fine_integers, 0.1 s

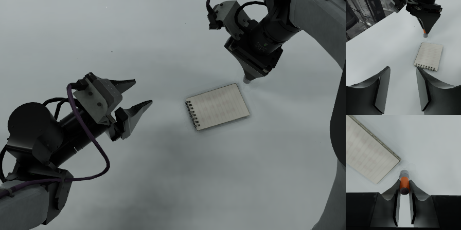R 391 -146 56, 12 34 -93, 88 -48 -6, 14. L 293 79 146, 66 -75 -3, -74 -65 -16, 45. Camera 0 1 702, 41 2 -91, 1 -100 -2
39102,-14648,5646,-24802,-14552,-4109,1360,29274,7904,14566,17201,-9537,18053,4543

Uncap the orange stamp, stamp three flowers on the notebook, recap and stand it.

41253,-16816,5149,-25373,-14728,-5051,0,29362,7965,14779,17163,-9520,18138,4570
